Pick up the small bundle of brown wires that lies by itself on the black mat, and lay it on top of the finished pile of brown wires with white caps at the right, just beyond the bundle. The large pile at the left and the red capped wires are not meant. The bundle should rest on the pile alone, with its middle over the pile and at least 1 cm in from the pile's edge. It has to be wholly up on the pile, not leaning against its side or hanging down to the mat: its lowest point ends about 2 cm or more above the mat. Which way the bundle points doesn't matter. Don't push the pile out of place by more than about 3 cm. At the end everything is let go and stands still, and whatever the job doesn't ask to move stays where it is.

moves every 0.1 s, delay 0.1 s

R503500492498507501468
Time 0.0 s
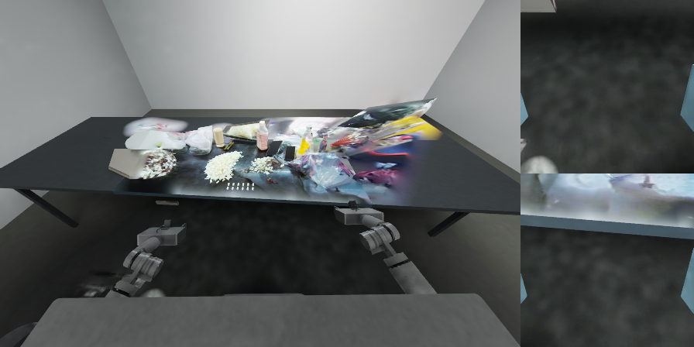C543 R598672368501566575600499500083e601636251 L395685356496566575600503502082e394638238 E500543

R504499485496514502468 L500498502
R505498474494523503483e476502497 L500498502
R508497464491532503495e470500501
R508497461491534504500
R507497461491535505500
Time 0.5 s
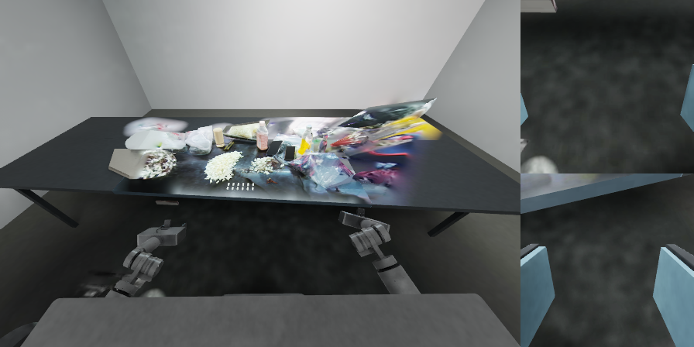C543 R604672353528575560591500458052e591636250 L395685356496566575600504502082e394638238 E500543

R507497460492535507500
R507495461494535508500e488494517
R509496461494535509500e498495519
R511495462495535508500
R510495461497536509500
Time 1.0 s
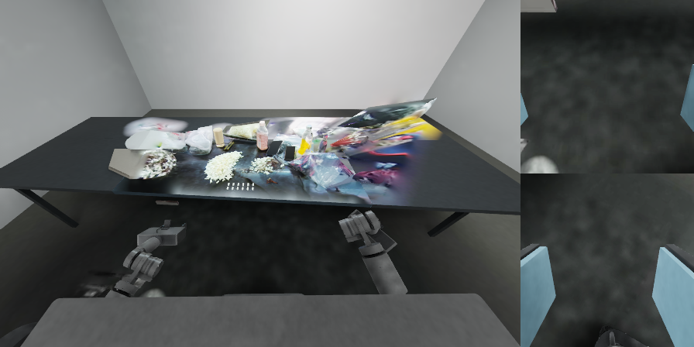C543 R611670330545587521542500409052e581634257 L395685356496566575600504502082e394638238 E500543

R508495461499536511500e502497511
R508496461500536511500e509500508
R511496461501535510500
R510496461502535510500
R509496461503536510500
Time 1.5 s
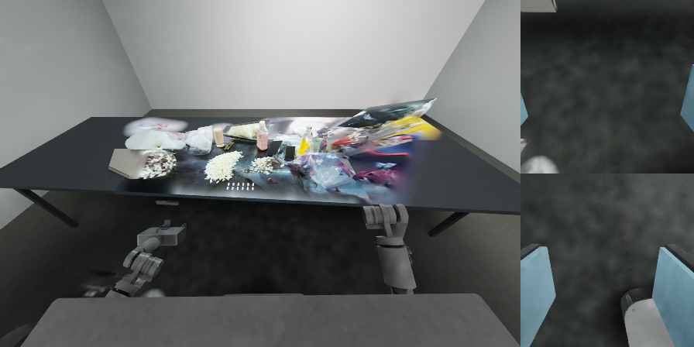C543 R616668309533594494479501402052e581633261 L395685356496566575600504502082e394638238 E500543

R509497461505536509500e508504495
R509497461507536509500e509505492
R509497465506531507500
R506498470506527505500
R503498480504519504500
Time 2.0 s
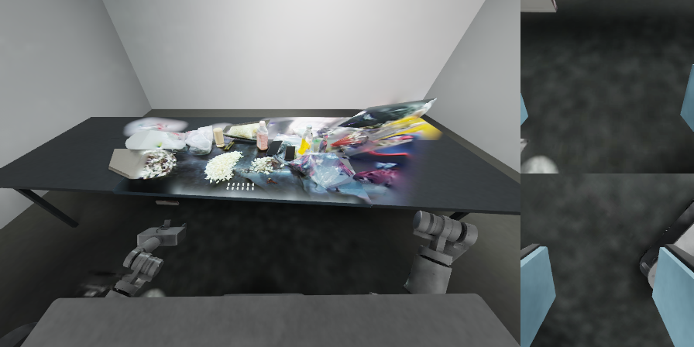C543 R623666286509599491419501441052e583635259 L395685356496566575600504502082e394638238 E500543

R501499488502511503500
R499500495501505501500
R497500500
R497500500
R497500500
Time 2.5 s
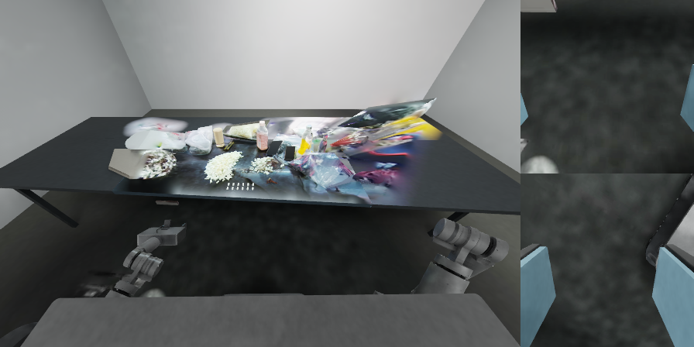C543 R624666281505600493411501454052e584635258 L395685356496566575600504502082e394638238 E500543

R497501501
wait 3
B505500505
B510500510
B515500514
B518500518
B519500519
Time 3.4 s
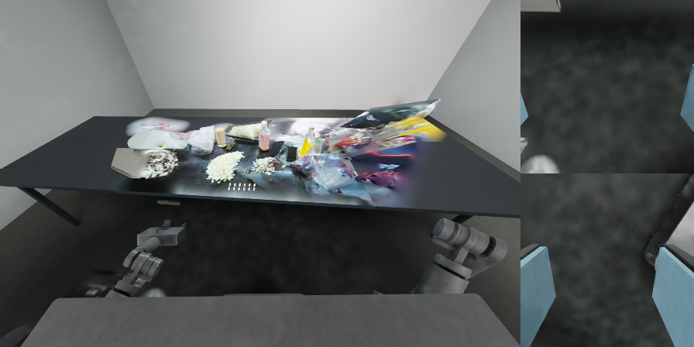C543 R624666281505600492411501454052e583635258 L395685356496566575600504502082e394638238 E500543

B519500519
B519501519
B519501519
B519501519
B519501519
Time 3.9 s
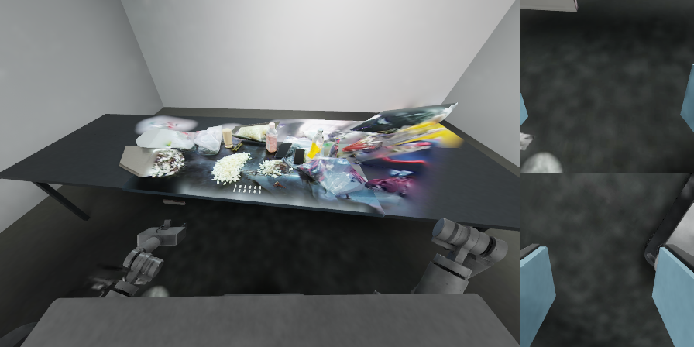C543 R624666281505600492411501454052e583635258 L395685356496566575600504502082e394638238 E500543

B519501519
B519501519
B519501519
B520500519
B520500519
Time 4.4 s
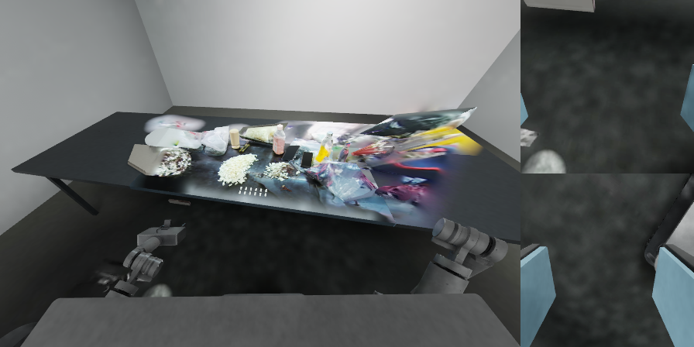C543 R624666281505600492411501454052e583635258 L395685356496566575600504502082e394638238 E500543

B520500519
B519501519
B519501519
B519501519
B519501519
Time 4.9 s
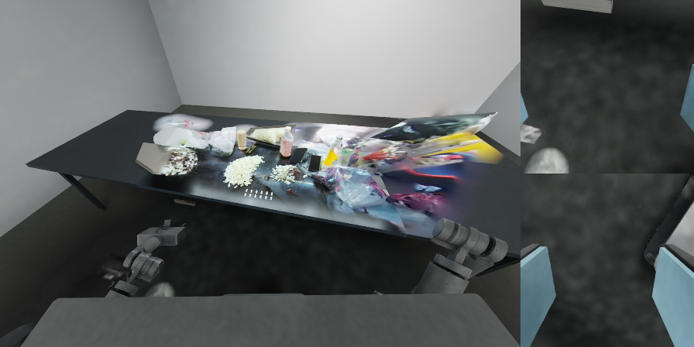C543 R624666281505600492411501454052e583635258 L395685356496566575600504502082e394638238 E500543

B520501519
B519500519
B519500519
B519500519
B519501519
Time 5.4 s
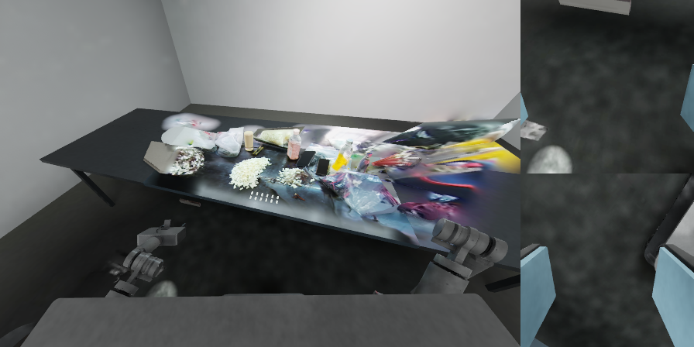C543 R624666281505600492411501454052e583635258 L395685356496566575600504502082e394638238 E500543

B520501519
B520501519
B520501519
B520500519
B519500519
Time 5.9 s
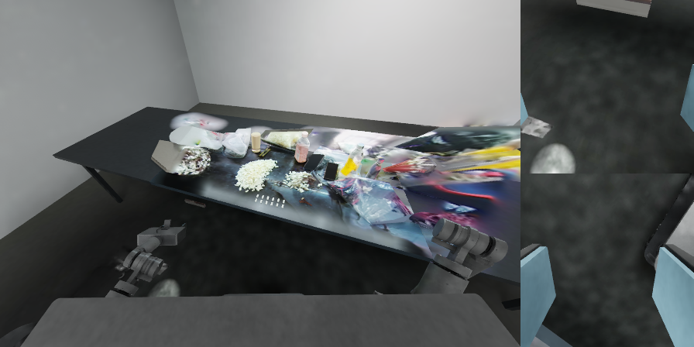C543 R624666281505600492411501454052e583635258 L395685356496566575600504502082e394638238 E500543

B519500519
B519501519
B519501519
B519501519
B519500519
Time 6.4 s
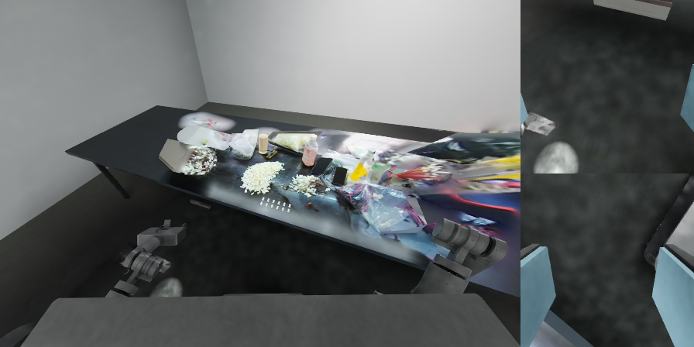C543 R624666281505600492411501454052e583635258 L395685356496566575600504502082e394638238 E500543

B519500519
B520500519
B520500519
B520500519
B520501519
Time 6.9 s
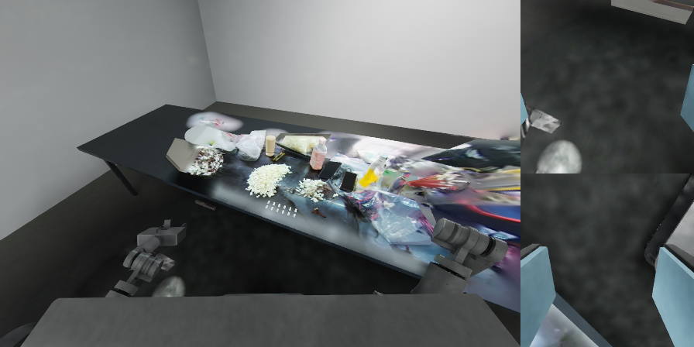C543 R624666281505600492411501454052e583635258 L395685356496566575600504502082e394638238 E500543

B519501519
B519501519
B519500519
B519500519
B519500519
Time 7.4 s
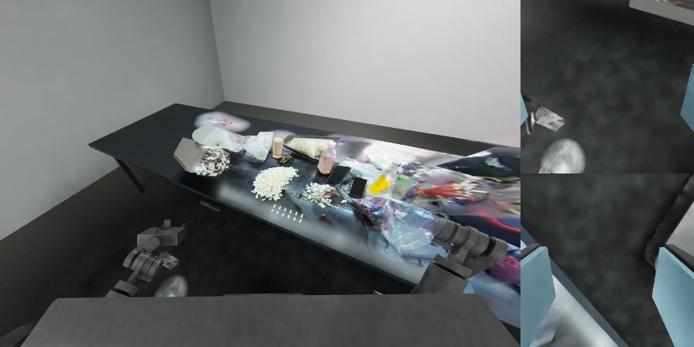C543 R624666281505600492411501454052e583635258 L395685356496566575600504502082e394638238 E500543

B519500519
B519500519
B520500519
B520500519
B520500519
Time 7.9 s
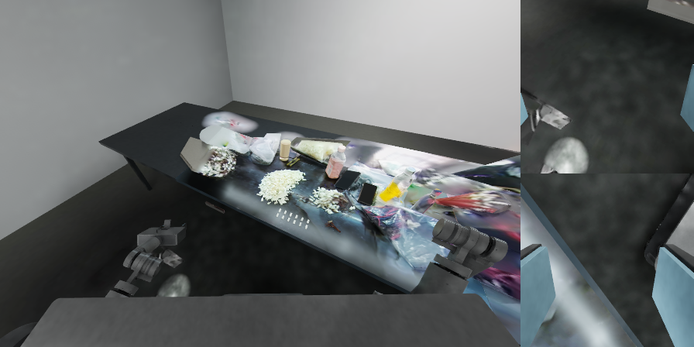C543 R624666281505600492411501454052e583635258 L395685356496566575600504502082e394638238 E500543

B520500519
B519501519
B519501519
B519501519
B519500519
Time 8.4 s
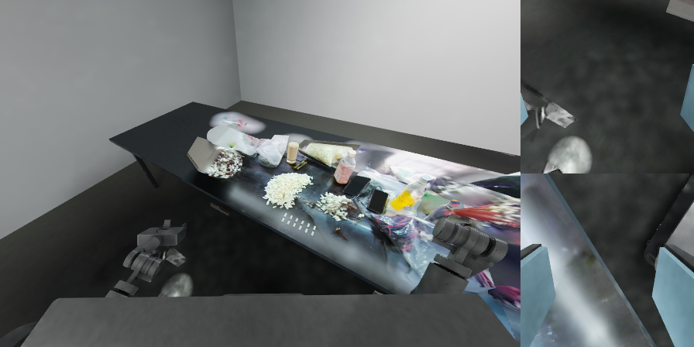C543 R624666281505600492411501454052e583635258 L395685356496566575600504502082e394638238 E500543

B519500519
B519500519
B519500519
B520500519
B520500519
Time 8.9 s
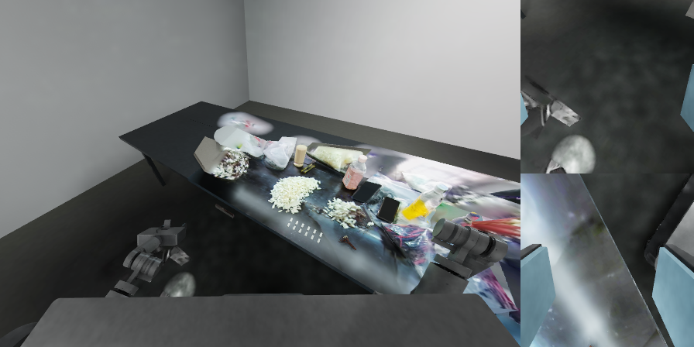C543 R624666281505600492411501454051e583635258 L395685356496566575600504502082e394638238 E500543

B520500519
B519500519
B519500519
B519500519
B519500519
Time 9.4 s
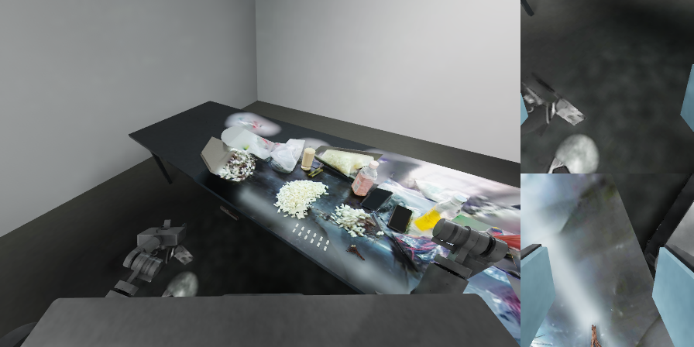C543 R624666281505600492411501454051e583635258 L395685356496566575600504502082e394638238 E500543

B519500519
B519500519
B519500519
B520500519
B520500519
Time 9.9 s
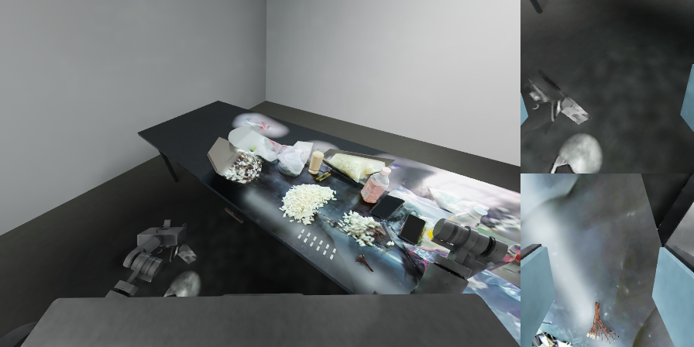C543 R624666281505600492411501454051e583635258 L395685356496566575600504502082e394638238 E500543

B520500519
B519500519
B519500519
B519500519
B514499514
